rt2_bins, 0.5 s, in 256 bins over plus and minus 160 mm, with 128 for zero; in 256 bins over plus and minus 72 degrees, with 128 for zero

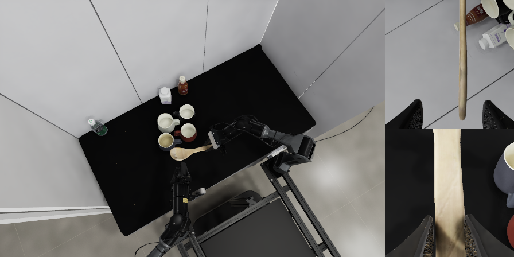R 247 -3 217, 9 76 -64, 98 -17 -7, 22. L 211 150 318, 83 -49 -27, 5 54 -84, 46. Camera 63 186 1414, 24 -15 -96, -52 -85 0

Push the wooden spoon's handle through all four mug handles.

0 127 128 127 128 128 127 255 128 128 128 128 128 128 140
